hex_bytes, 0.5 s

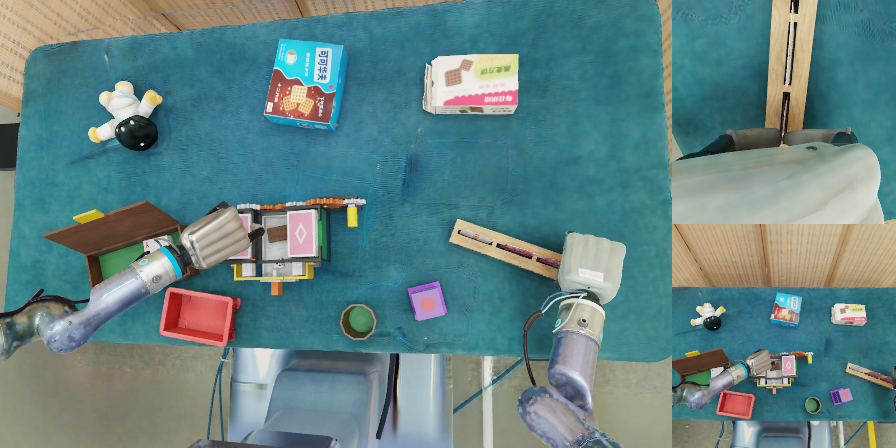R 238 832 11, -14 99 -2, 28 6 96, 0, tips -2 98 101, -19 116 134, -25 92 89, -46 87 89, -60 89 72. L -358 791 67, -18 98 -10, 92 21 34, 74, tips 31 85 127, 47 153 135, 43 85 81, 56 87 66, 71 88 55. Camera 906, -19 98 10, 98 19 0

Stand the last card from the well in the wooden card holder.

7F98027FB800800800B587E87F68627F689F83D8008008008008008008008008007CD8338D1800800800368800800800800800800800800800800800800800800800
